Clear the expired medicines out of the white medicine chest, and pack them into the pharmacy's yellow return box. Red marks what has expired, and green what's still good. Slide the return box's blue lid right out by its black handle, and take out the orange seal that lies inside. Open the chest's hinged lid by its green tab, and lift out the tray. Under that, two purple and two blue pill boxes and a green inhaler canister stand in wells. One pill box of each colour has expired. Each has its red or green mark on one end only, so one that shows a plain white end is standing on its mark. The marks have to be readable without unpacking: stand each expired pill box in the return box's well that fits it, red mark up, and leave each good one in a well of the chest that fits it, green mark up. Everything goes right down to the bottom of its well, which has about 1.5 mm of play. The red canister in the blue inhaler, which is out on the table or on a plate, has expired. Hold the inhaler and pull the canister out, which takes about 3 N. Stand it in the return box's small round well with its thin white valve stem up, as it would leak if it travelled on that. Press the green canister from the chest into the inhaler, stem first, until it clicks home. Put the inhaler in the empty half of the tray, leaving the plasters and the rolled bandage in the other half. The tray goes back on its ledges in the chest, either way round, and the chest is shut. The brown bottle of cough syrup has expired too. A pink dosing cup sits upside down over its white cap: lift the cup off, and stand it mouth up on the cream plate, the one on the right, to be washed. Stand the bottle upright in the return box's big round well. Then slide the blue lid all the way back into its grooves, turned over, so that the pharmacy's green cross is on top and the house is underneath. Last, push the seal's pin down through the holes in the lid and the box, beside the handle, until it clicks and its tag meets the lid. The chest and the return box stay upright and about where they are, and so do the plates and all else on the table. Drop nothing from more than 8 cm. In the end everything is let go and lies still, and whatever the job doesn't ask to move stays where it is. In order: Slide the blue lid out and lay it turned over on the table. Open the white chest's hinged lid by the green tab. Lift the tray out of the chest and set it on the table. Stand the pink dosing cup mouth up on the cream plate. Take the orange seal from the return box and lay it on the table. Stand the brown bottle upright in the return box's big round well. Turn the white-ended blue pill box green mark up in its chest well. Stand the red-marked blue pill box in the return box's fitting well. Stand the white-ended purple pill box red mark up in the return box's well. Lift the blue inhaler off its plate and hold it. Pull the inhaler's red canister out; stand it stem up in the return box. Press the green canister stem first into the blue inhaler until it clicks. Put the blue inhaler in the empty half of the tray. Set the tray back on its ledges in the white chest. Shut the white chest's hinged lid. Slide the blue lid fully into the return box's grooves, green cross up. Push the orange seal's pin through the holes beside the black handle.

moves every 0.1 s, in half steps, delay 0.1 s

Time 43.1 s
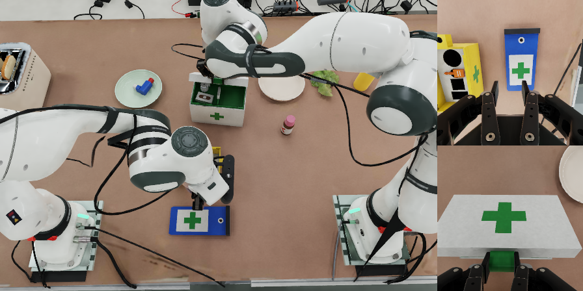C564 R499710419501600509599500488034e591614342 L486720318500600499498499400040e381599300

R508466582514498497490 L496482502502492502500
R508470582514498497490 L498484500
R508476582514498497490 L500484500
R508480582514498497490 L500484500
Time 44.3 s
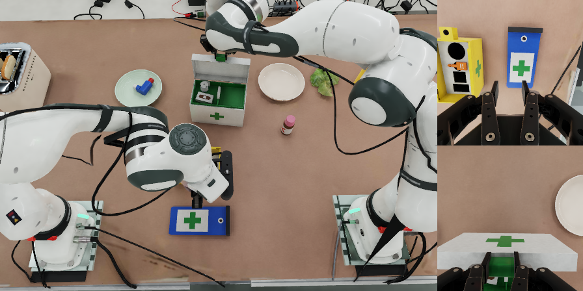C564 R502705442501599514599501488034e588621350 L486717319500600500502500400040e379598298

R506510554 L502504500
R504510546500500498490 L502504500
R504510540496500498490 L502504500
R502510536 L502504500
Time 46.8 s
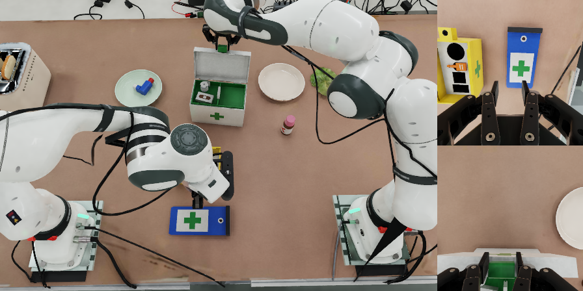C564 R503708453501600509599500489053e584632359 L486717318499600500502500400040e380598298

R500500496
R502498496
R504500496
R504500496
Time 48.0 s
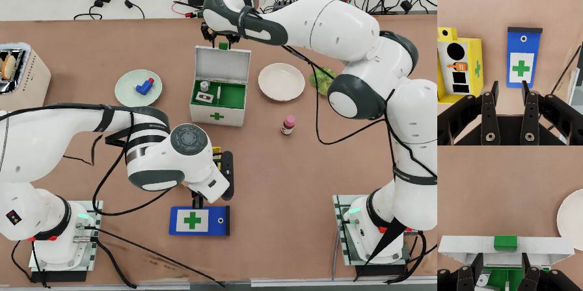C564 R502703453500600510599501489046e584630358 L486717318499600500502500400040e380598298

R501462440494500498478
R500482420492500498495
R498500400490500498500
R501508388488500497500
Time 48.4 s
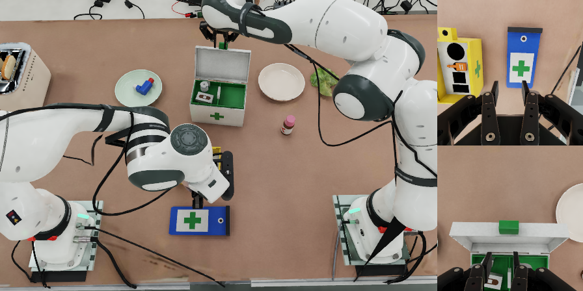C564 R500700445500600508599501488032e585627355 L486717318499600500502500400040e380598298

R501508388488500499500
R503518396490500502500
R502526402490500502500
R505548422492500502500
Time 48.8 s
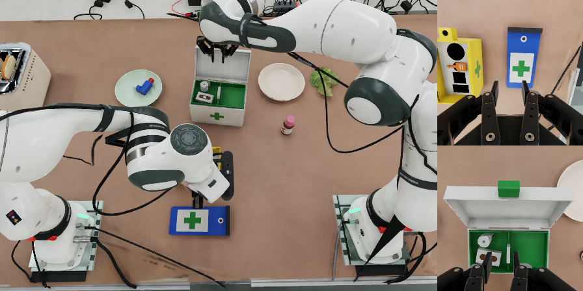C564 R499703430501600503599499489032e587621350 L486717318499600500502500400040e380598298

R505562438492500504500
R506548462494500504500
R505548476496502504500
R503540484
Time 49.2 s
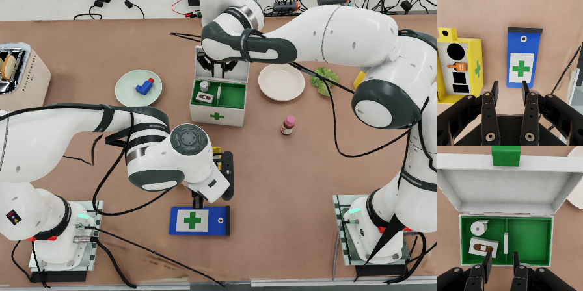C564 R499713424502600502599498489032e588619347 L486717318500600500502500400040e380598298

R501538486
R499532488
R496528490
R494524492
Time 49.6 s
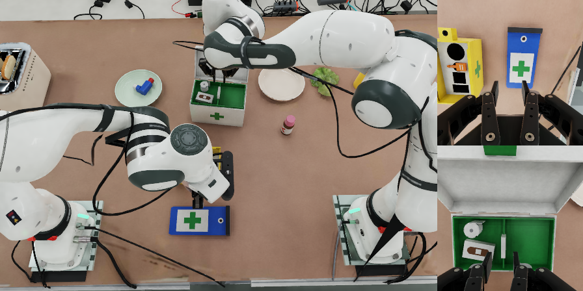C564 R500719424502600502599499489032e588619347 L486717318500600500502500400040e380598298

R492522492
R490522494
R490522494
R490522496
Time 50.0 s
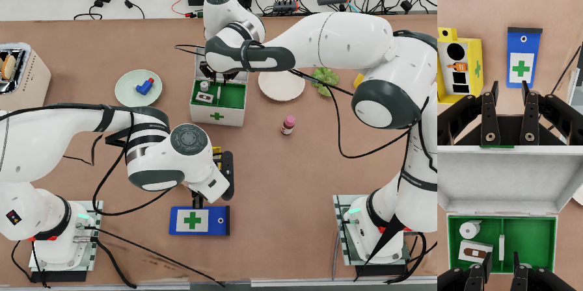C564 R501721423501600502599499489032e588619347 L486717318500600500502500400040e380598298

R490522496
R490516498
R488510497
R488506497
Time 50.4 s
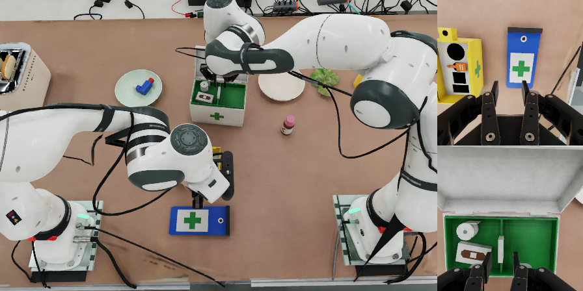C564 R501723423502600502599499489032e587620347 L486717318500600500502500400040e380598298

R488504497
R488504497
R488504497
R488504497
R492502500
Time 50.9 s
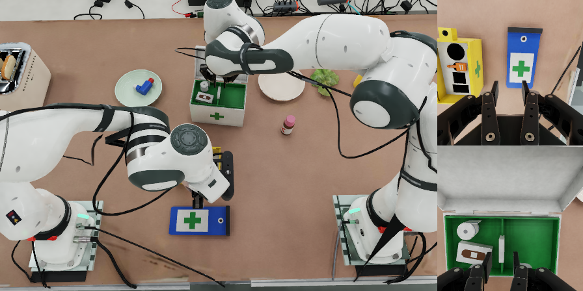C564 R500724422501600501599500488032e587620348 L486717318500600500502500400040e380598298

R494502502
R496500502
R496498504
R498498504
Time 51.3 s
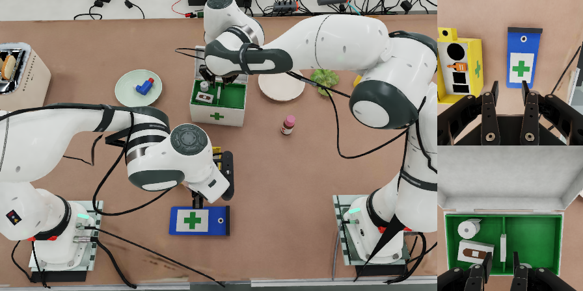C564 R499724422500600501599500488032e587620348 L486717318500600500502500400040e380598298

R498498504
hold
hold
hold
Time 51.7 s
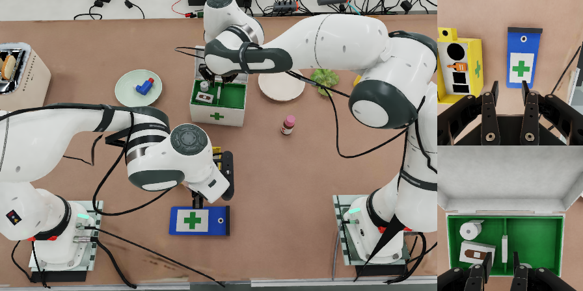C564 R499724423500600501599501488032e587620348 L486717318500600500502500400040e380598298

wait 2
R502514498498498498494
R504528498498498498494
R504542500498498498494
R502550500
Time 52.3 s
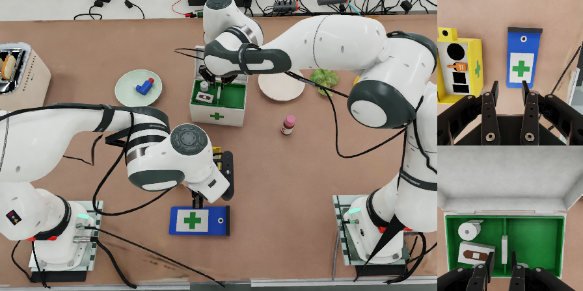C564 R500726422501600500599499488026e586621349 L486717318500600500502500400040e380598298

R500552502
R498552504
R500536502
R502520500
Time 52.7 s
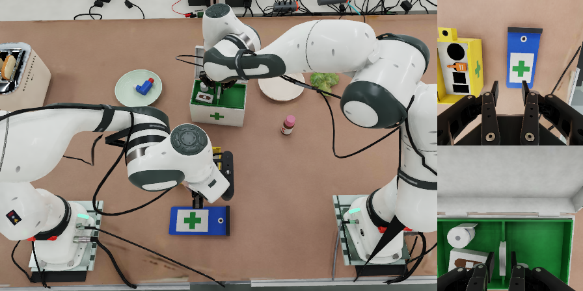C564 R499734423502600499599498488026e584624350 L486717318500600500502500400040e380598298

R502506500
hold
R502496498502498504474
R502496498502498504474
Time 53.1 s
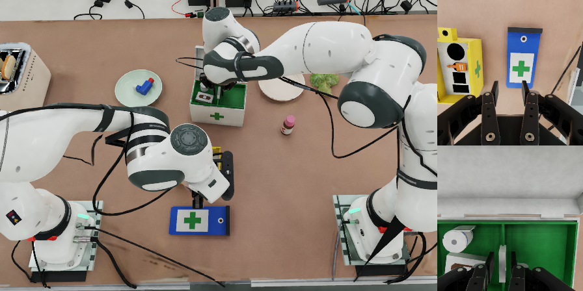C564 R499735423501600499599499488025e584625351 L486717318500600500502500400040e380598298

R504498496502498502475
R504498494502498502491
R504498492500498500491
R504498492500500500491
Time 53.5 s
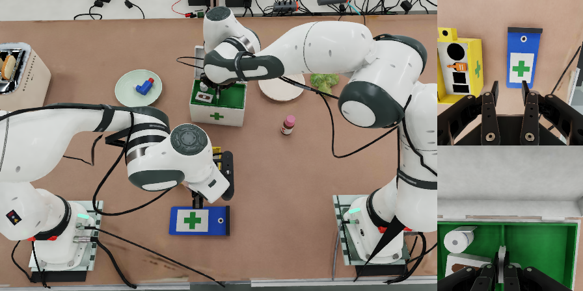C564 R499735424500600500599500489009e584624351 L486717318499600500502500400040e380598298

R504498494
R504498496
R504498496
R504498498
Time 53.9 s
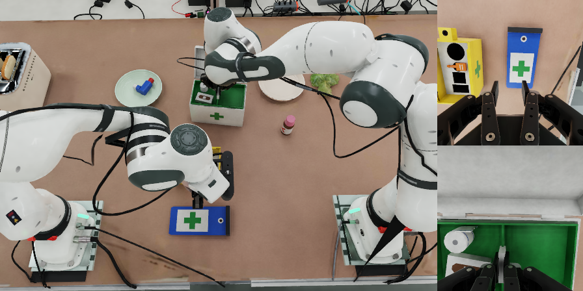C564 R499735423500600500599500489009e584624350 L486717318499600500502500400040e380598298

R504480498
R502462498
R502442498
R502428498
R502422498
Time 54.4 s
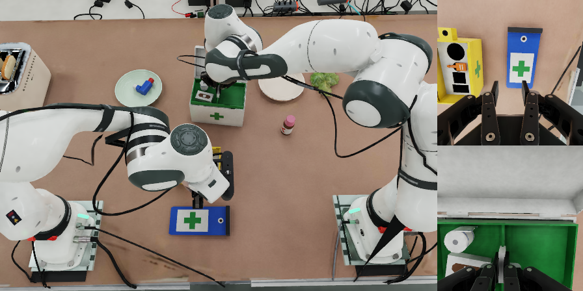C564 R499730423499600500599501489009e586622349 L486717318499600500502500400040e380598298

R502422498
R506432492
R513442487500504496491
R528462465500510496491
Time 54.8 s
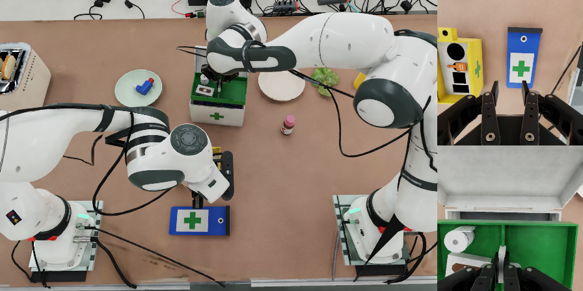C564 R500720421498600500599501489009e590618346 L486717318499600500502500400040e380598298

R544480446500516496491
R549492444500516496491
R555494438502516498491
R559494437504518498491
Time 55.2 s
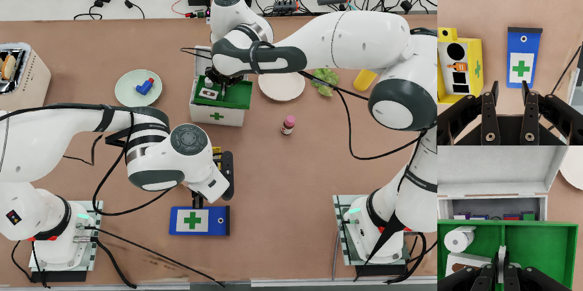C564 R506718413500600497599500484009e595613342 L486717318499600500502500400040e380598298

R563494433506520498491
R552492448506516498491
R554492450508516498491
R558492451508516498491
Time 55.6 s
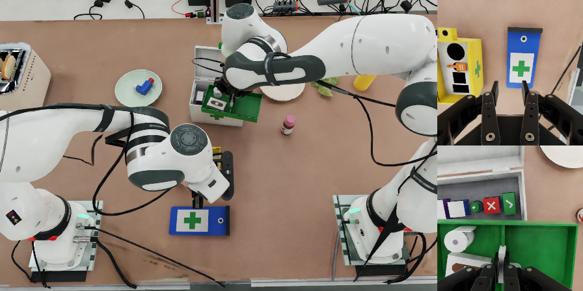C564 R513719401499600496597500476009e602607336 L486717318499600500502500400040e380598298

R562492445508518498491
R552492458508516498491
R552488456508516498491
R552488452508516498491
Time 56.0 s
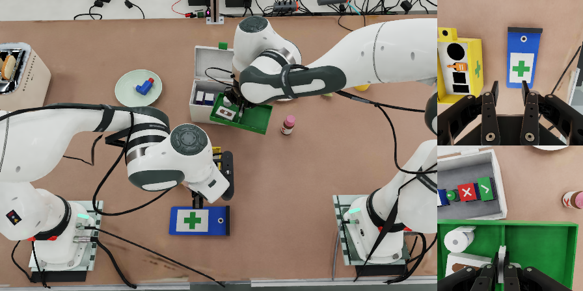C564 R521720392500600497595499469009e610602330 L486717318499600500502500400040e380598298

R556490446508518498491
R546488458508514500491
R546490456508516500491
R548490454508516500491
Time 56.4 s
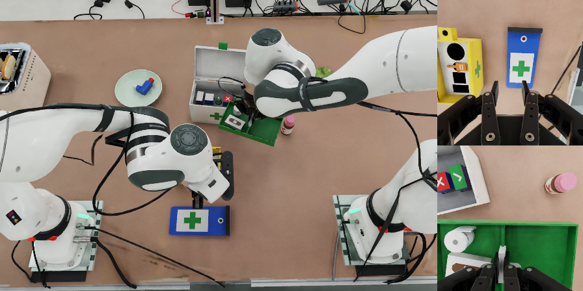C564 R529720382500600497593499462009e618600325 L486717318499600500502500400040e380598298

R552492446508518500491
R550508446508518500491
R546522450508516500491
R533544467508512500491
